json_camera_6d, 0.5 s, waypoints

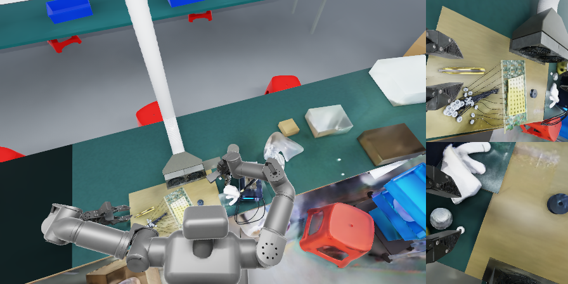R 60 241 1458, -3 54 84, -61 -68 41, 57. L -477 404 1294, 64 10 76, 45 76 -47, 43. Camera 1424, -1 -52 -85
{"right": {"position": [0.060, 0.241, 1.458], "rotation": [-0.791, 0.503, -0.348, -0.611, -0.676, 0.412], "gripper": 0.057}, "left": {"position": [-0.477, 0.404, 1.294], "rotation": [0.625, -0.644, -0.441, 0.450, 0.759, -0.471], "gripper": 0.043}}

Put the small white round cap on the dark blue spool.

{"right": {"position": [0.100, 0.213, 1.479], "rotation": [-0.786, 0.514, -0.344, -0.618, -0.669, 0.412], "gripper": 0.058}, "left": {"position": [-0.477, 0.404, 1.294], "rotation": [0.625, -0.645, -0.439, 0.451, 0.758, -0.471], "gripper": 0.043}}
